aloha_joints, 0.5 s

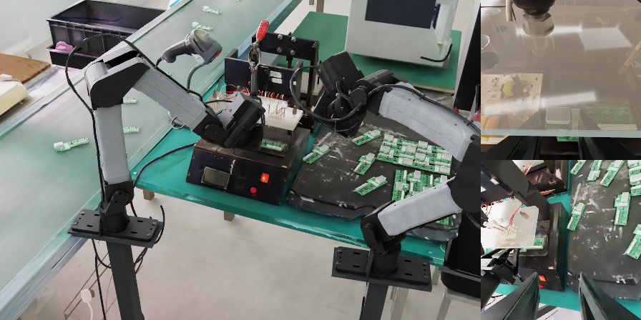R joints 53 51 56 -54 24 57, 203 -159 242, 70 24 -67, -7 -91 -40, 39. L joints -57 91 44 6 -41 -30, 302 40 116, 86 -14 -50, -15 -99 2, 35. Camera -876 -176 883, 80 17 -58, 21 -98 0
[-1.003, 1.592, 0.776, 0.104, -0.709, -0.532, 0.36, 0.922, 0.883, 0.986, -0.934, 0.427, 0.999, 0.39]

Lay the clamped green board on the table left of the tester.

[-0.966, 1.652, 0.779, 0.164, -0.670, -0.482, 0.35, 0.922, 0.883, 0.986, -0.934, 0.427, 0.999, 0.40]
